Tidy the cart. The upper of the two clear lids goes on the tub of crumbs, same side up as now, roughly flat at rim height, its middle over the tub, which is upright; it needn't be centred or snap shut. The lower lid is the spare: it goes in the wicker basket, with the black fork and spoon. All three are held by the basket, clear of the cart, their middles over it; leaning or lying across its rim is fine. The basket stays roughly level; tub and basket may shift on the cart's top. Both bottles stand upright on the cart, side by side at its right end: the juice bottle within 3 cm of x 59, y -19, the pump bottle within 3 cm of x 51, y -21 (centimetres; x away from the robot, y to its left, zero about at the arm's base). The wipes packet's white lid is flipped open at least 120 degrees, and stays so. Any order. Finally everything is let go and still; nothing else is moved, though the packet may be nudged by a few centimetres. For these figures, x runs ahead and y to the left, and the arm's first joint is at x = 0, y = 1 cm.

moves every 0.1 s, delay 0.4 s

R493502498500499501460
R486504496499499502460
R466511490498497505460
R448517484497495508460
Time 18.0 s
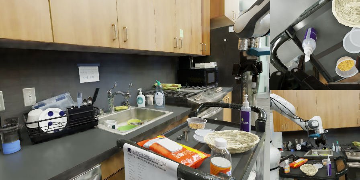C507 R636528453502599511402504482088e640435330

R428524477495493511464
R417528474495492513474
R411530473495491514483
R410531473495491514493
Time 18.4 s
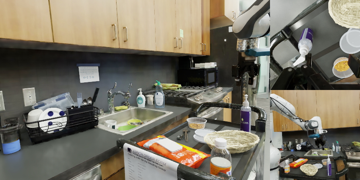C507 R631529452500600509402501481062e640435330

R411531473494490514500
R412531474494490514500
R412531475493490514500
R412532476493490514500
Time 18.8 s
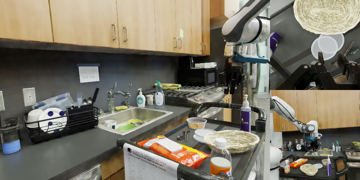C507 R606537444487599502404488473031e640434332

R412532476493490513500
R412532478493490513500
R414534481493490512500
R416536484493490512500
